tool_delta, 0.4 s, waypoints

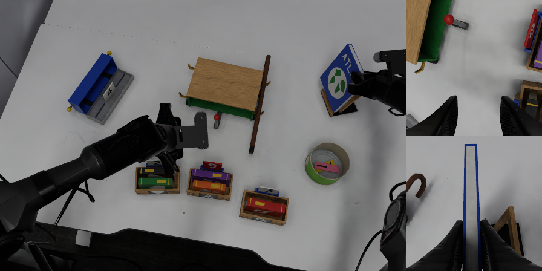R 375 759 470, -27 63 73, 96 17 21, 12. L -59 766 312, 18 91 38, 8 37 -93, 37. Camera 944, 0 92 38, 100 0 0

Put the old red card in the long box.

R499501500500500501488 L563556556453497518501
